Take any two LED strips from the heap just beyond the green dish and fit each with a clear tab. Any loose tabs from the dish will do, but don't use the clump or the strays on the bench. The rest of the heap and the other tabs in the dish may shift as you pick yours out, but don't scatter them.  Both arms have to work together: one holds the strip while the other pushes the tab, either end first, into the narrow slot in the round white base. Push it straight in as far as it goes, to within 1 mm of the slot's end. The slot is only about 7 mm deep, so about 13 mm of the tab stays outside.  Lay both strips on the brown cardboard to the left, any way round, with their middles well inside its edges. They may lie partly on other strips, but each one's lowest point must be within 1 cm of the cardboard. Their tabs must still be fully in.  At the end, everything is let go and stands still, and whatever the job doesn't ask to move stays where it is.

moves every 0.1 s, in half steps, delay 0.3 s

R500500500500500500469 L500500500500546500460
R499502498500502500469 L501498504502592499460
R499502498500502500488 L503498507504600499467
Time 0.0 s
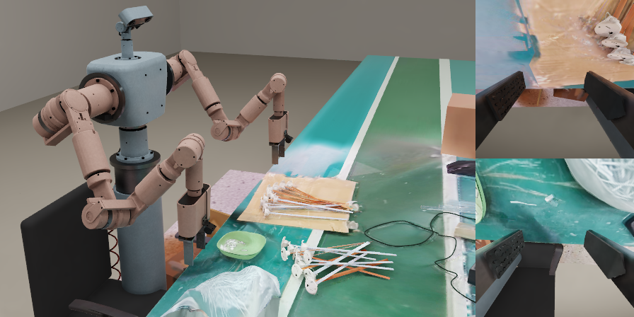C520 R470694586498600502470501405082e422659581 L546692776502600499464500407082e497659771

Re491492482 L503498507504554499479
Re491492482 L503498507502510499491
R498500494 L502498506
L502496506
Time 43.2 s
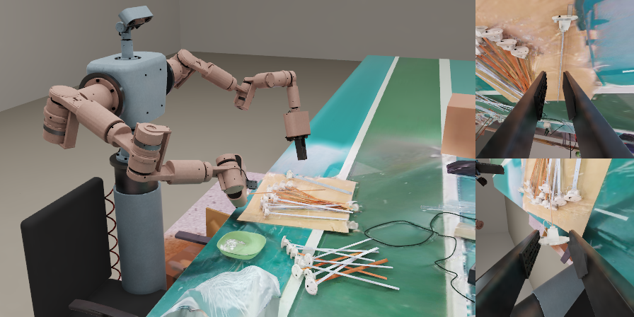C520 R508684681521555581494583445037e434627572 L569688766514594469557518580021e518628847

R544486413551548517490e405586491
R537502405538542516490e414566494
R525510418526532512490e435546497
R513510448515520507490e459526498
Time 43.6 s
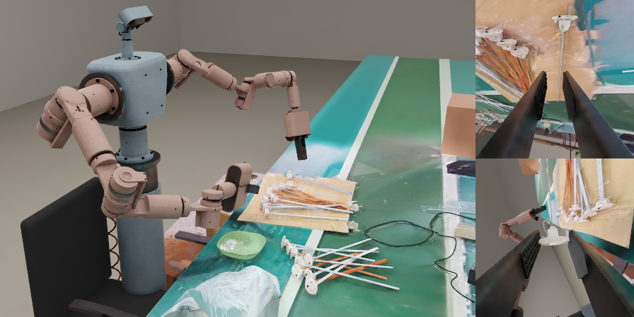C520 R517674671546519587474596493037e418648569 L569688766514594469557518580021e518628847

R502508478506508504490e482510498
R499502496
hold
hold
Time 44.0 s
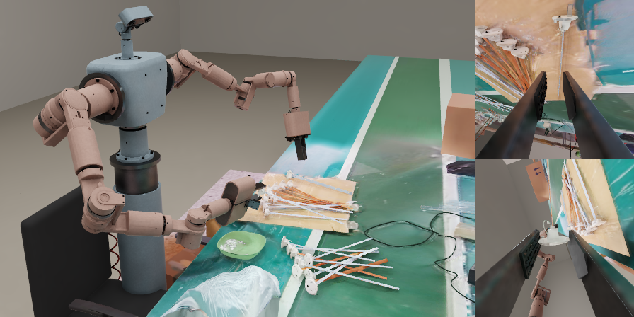C520 R521676659558512580469595509037e408655569 L569688766514594469557518580021e518628847

hold
L494506472494498502500e501510491
L477518398476494511500e504534464
L448526306455490523500e505564428
L420522235441484535500e501586395
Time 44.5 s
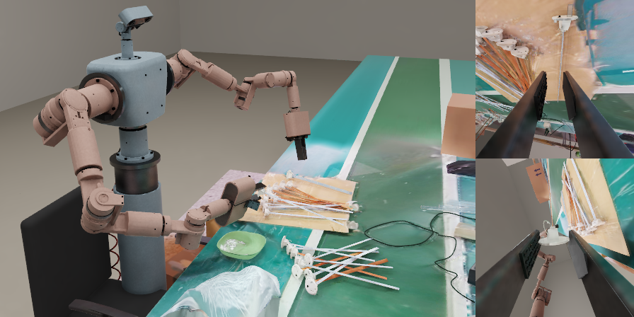C520 R521676659558511580469595509037e407655569 L569688765514594468557519580021e518629845

L391500199432482547500e490596371
L372470193431480556500e474598358
L372444217436478563500e461586357
L383432264445482559500e456568371
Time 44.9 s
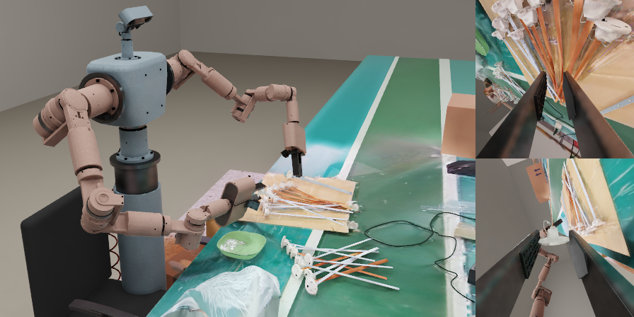C520 R520676659558511580469594509037e407655569 L555691714499575434537562569021e517644827

L410434329458486548500e458548400
L444454397475492531500e470528437
L476480460492498512500e488510473
L495494491
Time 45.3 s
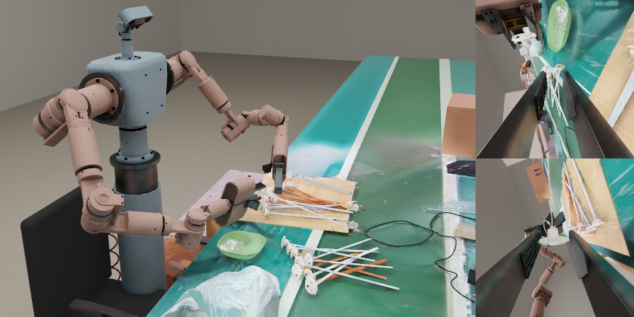C520 R520676659558511580469594509037e407655569 L534680669487543411499590543021e511657805

hold
hold
hold
L503506480496500501500e494504483
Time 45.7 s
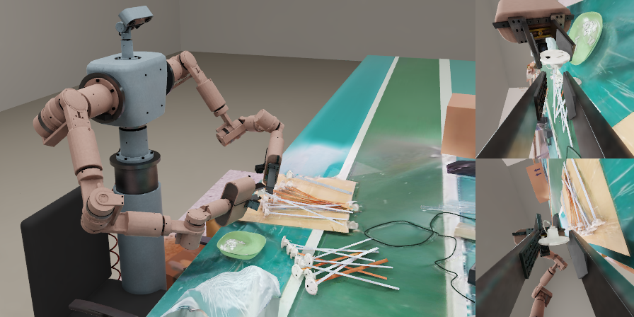C520 R520676659558511580469594509037e407655569 L528676660485535407489592537021e507661796

L509520445489498504500e480510452
L507522440488496507500e477512445
L501510468494496507500e487506471
L499502492
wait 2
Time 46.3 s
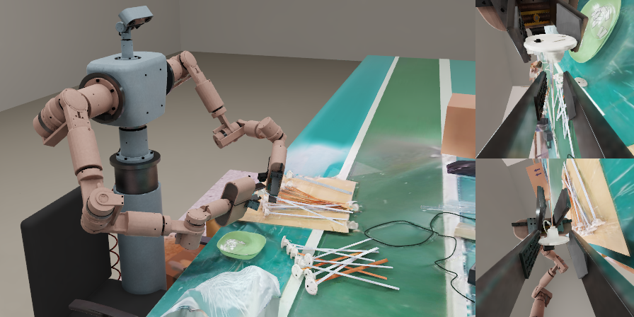C520 R520676659558511580469594509037e407655569 L530680651486529405486594531021e505662790

hold
L500500500500500500479
L500500500500500500479
hold
hold
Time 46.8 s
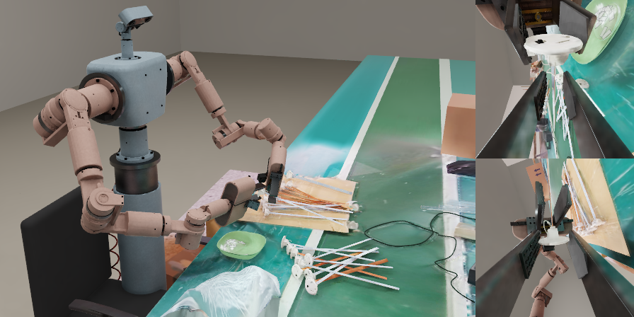C520 R520676659558511580469594509037e407655569 L530680651487529405485594531013e504662789

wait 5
R500500500500500500514
R500500500500500500510
R500502500500500500505
hold
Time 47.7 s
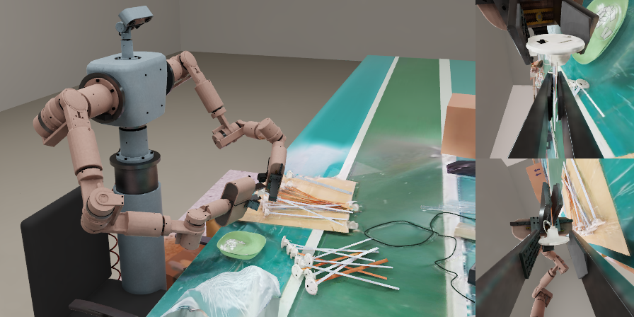C520 R520676659558511580468594510041e407655569 L530679651487529405485594531004e504662789

hold
hold
hold
hold
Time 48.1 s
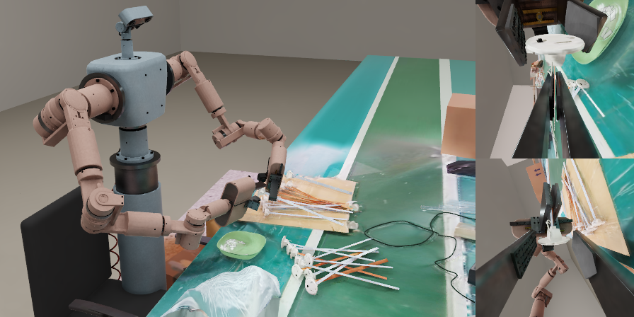C520 R520676659558511580469594510047e405655567 L530679651487529405485594531002e504662789

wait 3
R476494475e473494480
R427480431e423476443
R414480425e411468439
R452494456e449482468
R487500488
hold
hold
